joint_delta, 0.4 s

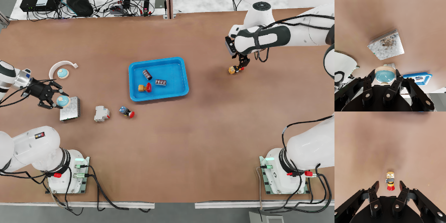R joints 3 17 13 -124 -4 140 -87, 531 -361 93, -3 2 -100, 96 28 -2, 70. L joints 25 -11 0 -156 -31 117 -30, 295 554 131, -14 -57 -81, 98 -22 -1, 67. Camera -144 -28 1029, 38 5 -92, 0 -100 -6

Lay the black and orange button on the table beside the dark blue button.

R502499496494477514504499 L508553513526507508542460
